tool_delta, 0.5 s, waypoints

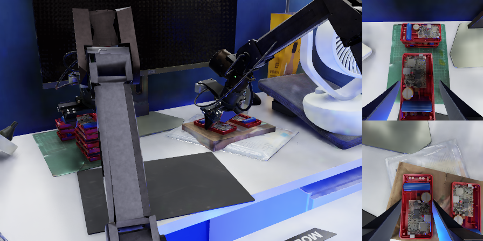R 96 384 1004, -34 87 35, 73 1 68, 60. L -235 337 901, -29 82 49, 87 1 50, 80. Camera 427, 0 35 94, 100 1 0

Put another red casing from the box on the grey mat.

R499451470498499503487 L500497443500500499499
